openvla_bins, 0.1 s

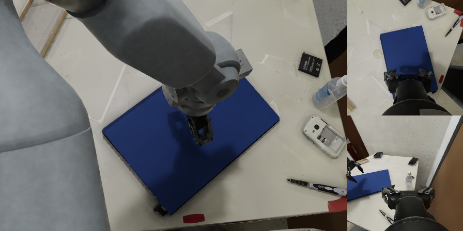R 399 10 803, -38 -56 73, 92 -29 26, 102. L 28 10 839, -4 26 97, 46 86 -21, 94. Camera 858, 15 -30 -94

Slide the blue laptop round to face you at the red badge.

128 128 128 128 128 128 255 138 125 131 129 131 129 231
